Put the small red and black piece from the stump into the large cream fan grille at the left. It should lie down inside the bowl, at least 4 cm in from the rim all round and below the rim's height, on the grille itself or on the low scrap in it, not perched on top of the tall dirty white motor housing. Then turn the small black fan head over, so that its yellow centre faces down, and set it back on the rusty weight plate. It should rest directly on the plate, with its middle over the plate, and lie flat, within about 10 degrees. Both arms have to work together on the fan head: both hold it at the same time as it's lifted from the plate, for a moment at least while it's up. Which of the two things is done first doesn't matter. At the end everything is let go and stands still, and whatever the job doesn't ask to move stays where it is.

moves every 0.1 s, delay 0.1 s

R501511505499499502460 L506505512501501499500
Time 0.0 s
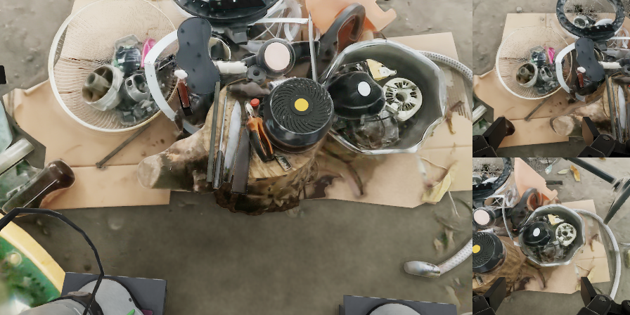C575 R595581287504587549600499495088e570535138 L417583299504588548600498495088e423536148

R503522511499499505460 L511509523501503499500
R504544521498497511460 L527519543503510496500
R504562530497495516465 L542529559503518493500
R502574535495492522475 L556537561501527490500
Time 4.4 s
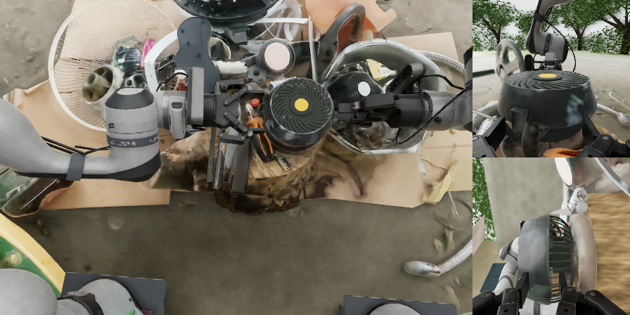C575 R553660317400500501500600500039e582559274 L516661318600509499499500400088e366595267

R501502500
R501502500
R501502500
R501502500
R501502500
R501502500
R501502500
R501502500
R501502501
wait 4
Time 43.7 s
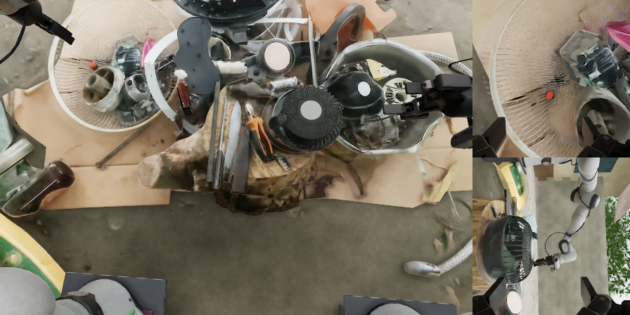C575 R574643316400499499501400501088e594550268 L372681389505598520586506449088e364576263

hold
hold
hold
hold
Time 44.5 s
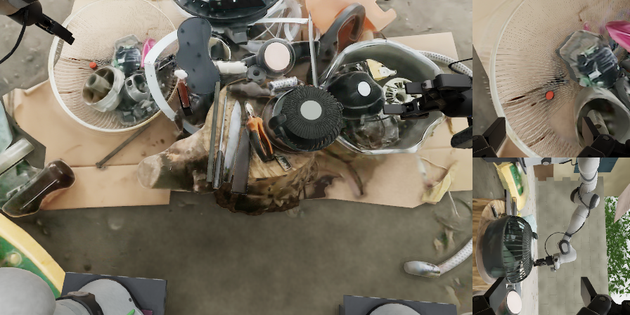C575 R574643316400499499501400501088e594550268 L372681389505598520586506449088e364576263

hold
hold
hold
hold
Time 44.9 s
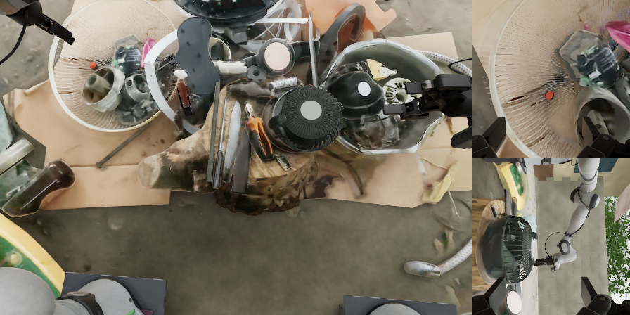C575 R574643316400499499501400501088e594550268 L372681389505598520586506449088e364576263

done
